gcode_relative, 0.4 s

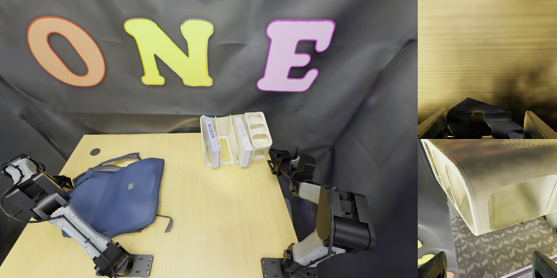R 435 -305 139, 86 43 -27, -30 0 -95, 66. L 259 669 37, -1 -18 -98, 100 1 -1, 60. Camera -79 -8 816, 67 1 -74, 2 -100 0

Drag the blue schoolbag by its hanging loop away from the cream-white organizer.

T2 G91 G1 X0.2 Y0.1 Z0.9 A0.0 B0.0 C0.0 S20.0
